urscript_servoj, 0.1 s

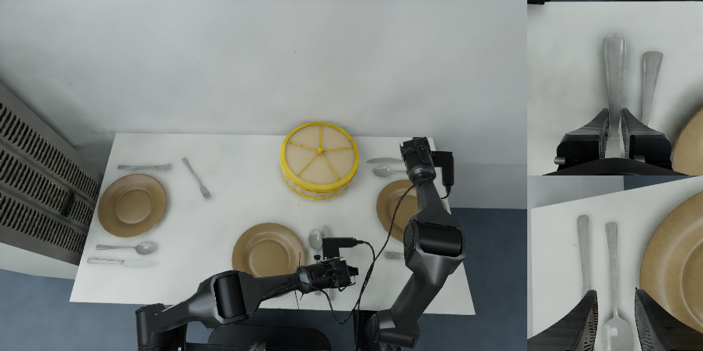R joints -8 118 -93 -28 55 102, 459 -456 123, 25 -43 -87, -95 5 -30, 25. L joints -73 133 -107 9 59 -79, 159 -176 26, 16 -10 -98, 1 99 -10, 14. Camera 12 -1 990, 43 2 -90, 1 -100 -2
servoj([-0.1405, 2.0618, -1.6237, -0.4960, 0.9636, 1.7761]) # right
rq_move(191) # right
servoj([-1.2804, 2.3213, -1.8653, 0.1624, 1.0332, -1.3843]) # left
rq_move(219) # left

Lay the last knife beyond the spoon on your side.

servoj([-1.2829, 2.3065, -1.8592, 0.1615, 0.9994, -1.3846]) # left
rq_move(255) # left
